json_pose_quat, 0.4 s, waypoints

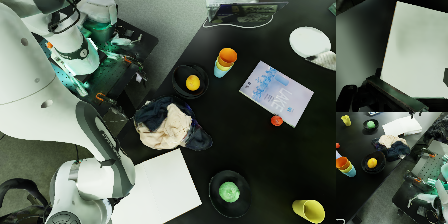R 469 -387 103, 0 0 -100, 40 92 0, 89. Camera 577 -191 835, -16 25 -95, 84 54 0
{"arm": {"position": [0.469, -0.387, 0.103], "rotation": [0.002, 0.204, 0.979, 0.000], "gripper": 0.089}}

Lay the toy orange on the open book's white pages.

{"arm": {"position": [0.432, -0.203, 0.145], "rotation": [-0.002, 0.034, 0.999, -0.001]}}
